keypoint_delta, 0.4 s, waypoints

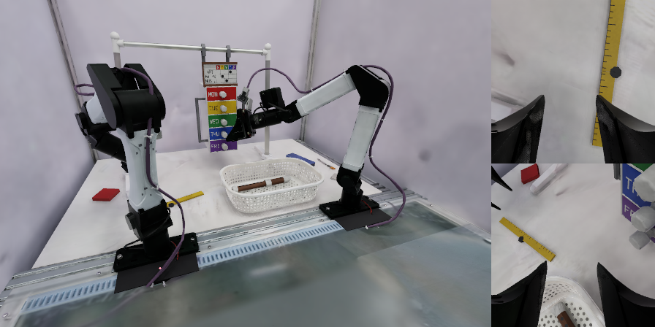R -53 260 837, -94 28 17, 26 30 92, 51. L -322 345 688, 49 66 57, 70 9 -71, 51. Camera 456, 0 40 91, 100 0 0

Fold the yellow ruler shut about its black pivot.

R496495514512512446485506462 L484523461495526449500537466
